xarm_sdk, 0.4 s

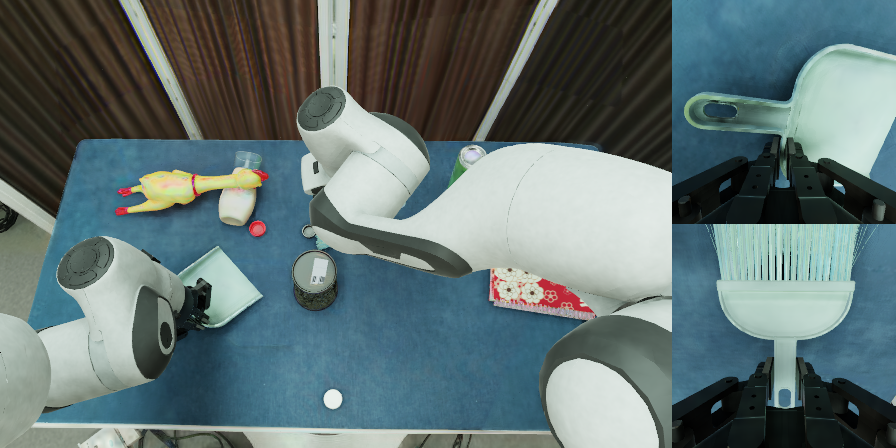R 591 -86 70, 4 -29 -96, 99 13 0, 19. L 365 231 37, -2 -12 -99, 84 -54 5, 6. Camera 221 -31 873, 38 3 -93, 4 -100 -1
right.set_servo_cartesian([590.8, -86.2, 70.4, 179.7, 17.1, 97.5])
right.set_gripper_position(192)
left.set_servo_cartesian([365.0, 231.0, 37.3, 177.1, 6.4, 56.9])
left.set_gripper_position(60)

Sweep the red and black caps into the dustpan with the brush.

right.set_servo_cartesian([626.6, -48.0, 67.2, 180.0, 17.0, 115.2])
right.set_gripper_position(1)
left.set_servo_cartesian([365.0, 231.2, 37.3, 177.1, 6.4, 56.9])
left.set_gripper_position(2)
